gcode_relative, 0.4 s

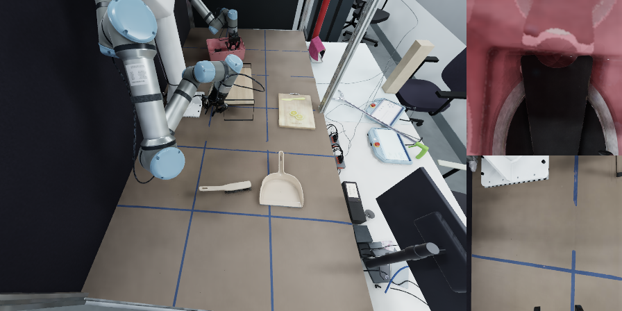R 258 -368 276, -43 -2 -90, 90 3 -43, 36. L 306 699 27, 0 -1 -100, -95 -32 0, 44. Camera 438 -1128 1014, -4 56 -83, 100 7 -1

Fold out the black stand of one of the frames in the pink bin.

T1 G91 G1 X0.0 Y0.0 Z0.0 A0.0 B0.0 C0.0 S36.4
T2 G91 G1 X-0.7 Y0.7 Z0.4 A0.0 B0.0 C0.0 S55.4
